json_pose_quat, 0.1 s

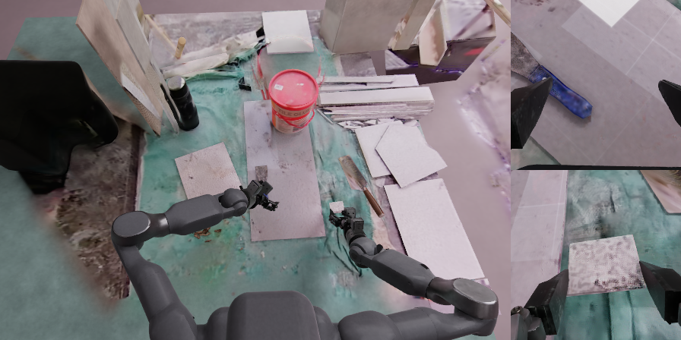R 494 -339 65, 75 7 -66, 9 -100 0, 64. L 540 -36 139, 38 -49 -79, -75 -66 5, 88. Camera 75 16 1383, 43 1 -90, -1 -100 -2
{"right": {"position": [0.494, -0.339, 0.065], "rotation": [0.020, -0.911, -0.041, -0.410], "gripper": 0.064}, "left": {"position": [0.540, -0.036, 0.139], "rotation": [0.156, 0.864, -0.383, 0.288], "gripper": 0.088}}

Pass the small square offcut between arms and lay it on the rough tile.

{"right": {"position": [0.490, -0.324, 0.070], "rotation": [0.052, -0.907, -0.112, -0.403], "gripper": 0.023}, "left": {"position": [0.537, -0.040, 0.138], "rotation": [0.178, 0.833, -0.438, 0.288]}}
